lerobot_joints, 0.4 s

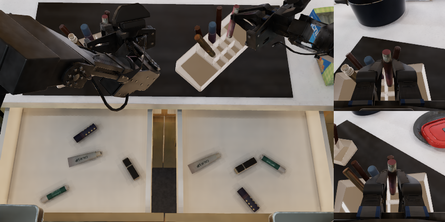R joints -4 47 14 -70 -54 38, 524 -176 120, 60 71 -37, 72 -68 -15, 14. L joints -40 47 12 -81 -63 45, 486 123 122, 82 45 -36, 40 -89 -20, 14. Camera -13 -8 810, 39 -1 -92, 1 -100 2
{"right_j1.pos": -4.3, "right_j2.pos": 46.5, "right_j3.pos": 14.2, "right_j4.pos": -69.5, "right_j5.pos": -54.4, "right_j6.pos": 38.2, "right_grip.pos": 21, "left_j1.pos": -40.2, "left_j2.pos": 46.7, "left_j3.pos": 11.9, "left_j4.pos": -81.4, "left_j5.pos": -62.6, "left_j6.pos": 44.7, "left_grip.pos": 22}

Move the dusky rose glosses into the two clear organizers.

{"right_j1.pos": -4.3, "right_j2.pos": 48.0, "right_j3.pos": 13.4, "right_j4.pos": -69.4, "right_j5.pos": -54.6, "right_j6.pos": 38.3, "right_grip.pos": 0, "left_j1.pos": -40.3, "left_j2.pos": 48.2, "left_j3.pos": 11.4, "left_j4.pos": -80.2, "left_j5.pos": -63.2, "left_j6.pos": 43.8, "left_grip.pos": 0}
